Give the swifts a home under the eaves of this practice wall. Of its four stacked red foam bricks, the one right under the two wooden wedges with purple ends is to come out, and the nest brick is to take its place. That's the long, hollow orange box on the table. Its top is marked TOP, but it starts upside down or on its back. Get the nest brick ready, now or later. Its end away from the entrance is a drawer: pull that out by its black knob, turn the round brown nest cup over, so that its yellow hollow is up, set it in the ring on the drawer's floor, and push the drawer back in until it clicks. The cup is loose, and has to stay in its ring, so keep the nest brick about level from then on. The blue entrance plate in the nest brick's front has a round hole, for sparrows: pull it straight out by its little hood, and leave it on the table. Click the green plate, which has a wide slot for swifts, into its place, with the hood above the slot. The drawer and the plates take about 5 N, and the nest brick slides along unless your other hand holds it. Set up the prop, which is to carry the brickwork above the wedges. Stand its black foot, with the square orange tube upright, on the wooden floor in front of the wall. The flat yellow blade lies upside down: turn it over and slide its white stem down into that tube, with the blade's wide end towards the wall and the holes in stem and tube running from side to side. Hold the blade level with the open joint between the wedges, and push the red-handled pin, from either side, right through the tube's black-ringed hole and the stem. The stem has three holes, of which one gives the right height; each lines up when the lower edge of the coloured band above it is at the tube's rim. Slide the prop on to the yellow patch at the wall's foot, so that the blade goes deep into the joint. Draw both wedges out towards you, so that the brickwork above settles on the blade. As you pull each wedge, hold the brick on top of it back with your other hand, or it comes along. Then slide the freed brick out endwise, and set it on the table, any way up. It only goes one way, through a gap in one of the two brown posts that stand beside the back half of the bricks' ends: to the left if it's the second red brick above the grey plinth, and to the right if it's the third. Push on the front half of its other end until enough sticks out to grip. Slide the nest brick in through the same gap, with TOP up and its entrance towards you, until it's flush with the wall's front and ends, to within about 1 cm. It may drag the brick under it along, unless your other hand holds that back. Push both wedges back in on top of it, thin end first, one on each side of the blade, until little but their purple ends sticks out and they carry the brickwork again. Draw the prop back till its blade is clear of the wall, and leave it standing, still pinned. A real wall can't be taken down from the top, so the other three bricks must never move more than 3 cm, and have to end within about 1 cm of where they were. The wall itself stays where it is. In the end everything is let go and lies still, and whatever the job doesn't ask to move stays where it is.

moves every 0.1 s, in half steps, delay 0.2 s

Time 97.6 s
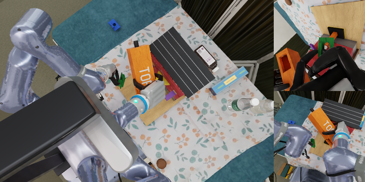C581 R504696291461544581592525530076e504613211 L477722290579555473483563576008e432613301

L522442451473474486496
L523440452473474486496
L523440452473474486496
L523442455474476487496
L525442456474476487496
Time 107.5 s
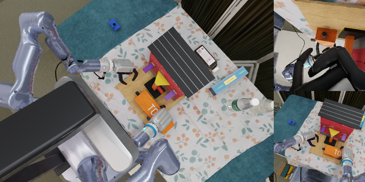C581 R519767261461580545579504561076e520672218 L488756299539545420584518551031e417661331

L510512488513500500500
L510512485511500499500
L507512488508500499500
L507508491507500501500
L506508492510500500500
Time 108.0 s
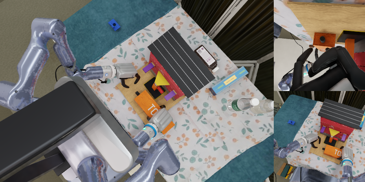C581 R519767261461580545579504561076e520672218 L490759296539552424585513552031e424667328

L507508491510502500500
L506506489506502499500
L504502498
Le511498496
Le511496496
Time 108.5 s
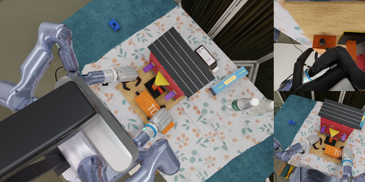C581 R519767261461580545579504561076e520672218 L491761294538556426585510552031e427670326

hold
hold
hold
hold
hold
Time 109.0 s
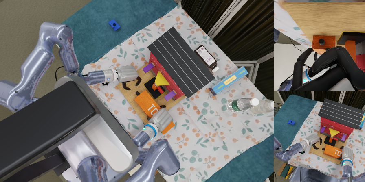C581 R519767261461580545579504561076e520672218 L491761294538556427585510552031e429671325

L510512488
L515522478
L513520477
L512516484
L513514487500498500500
L510512488
L509510489
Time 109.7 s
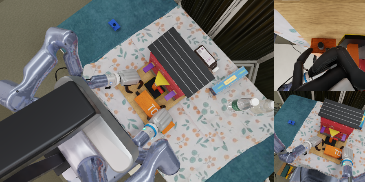C581 R519767261461580545579504561076e520672218 L494766289538556427585510552031e432675323

L507506495
L505506494
L506508492
L507508491
L507506495
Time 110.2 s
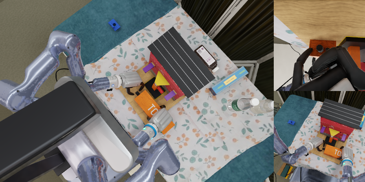C581 R519767261461580545579504561076e520672218 L496768288539556427585510552031e433678321

L502502497500500500465
L500500497500500500465
L500500497500500500490
L500500497500500500489
L501500498500500500489
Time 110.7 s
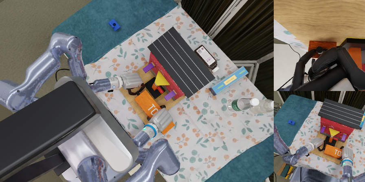C581 R519767261461580545579504561076e520672218 L497769287539556427584510553016e434679320

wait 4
L495500506
L488500511
L486500517
L485500519
L475502531
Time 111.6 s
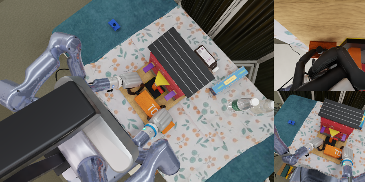C581 R519767261460580545579504561076e520672218 L495769288539556427585509552016e432678321

R504500495 L465504544
R502500497 L463506550
L465504544
L466504542
L470504537e484484510
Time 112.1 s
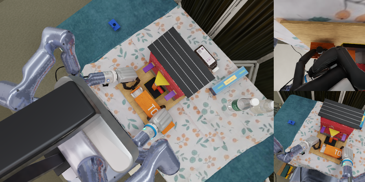C581 R519767261461580545579504561076e520672218 L489769296539556427585510553016e427676325

L476504530e491486508
L487502520
L488502516
L486502517
L485502519
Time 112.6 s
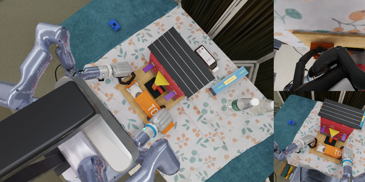C581 R519767261461580545579504561076e520672218 L484770302539556427585510553016e423674327

L486502517
L488502516
L488502516
L488502516
L491502511
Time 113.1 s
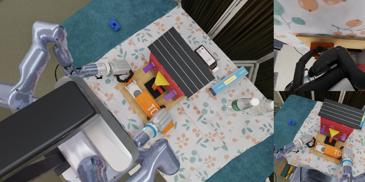C581 R519767261461580545579504561076e520672218 L481770305539556427585510553016e421673328

L495502506
L496502505
L496502505
L496502505
L498500503
hold
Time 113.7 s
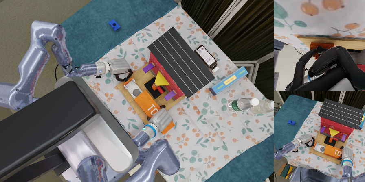C581 R519767261461580545579504561076e520672218 L481770306539556427585509553016e420673329

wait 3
L499500502
L496500505
R500500500500500500529 L498500503500500500517
R500500500500500500529 L499500502500500500517
R500500500500500500520 L500500500500500500513
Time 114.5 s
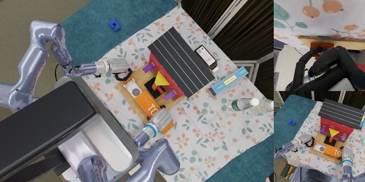C581 R519767261461580545579504561076e520672218 L480770307539556427584510553016e420672329

R500500500500500500506 L503498500500500500505
hold
L504498498
hold
L493478509
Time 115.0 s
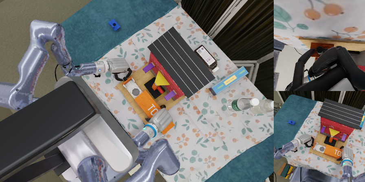C581 R519767261461580545579504561093e520671218 L479770307539557427584510553021e419670329

L483458522
R506474492 L478450531
R511446486 L475452528
R526440477500496503500 L485472516
R534448471499494507500 L495492506
R545468454498490512474 L498502496
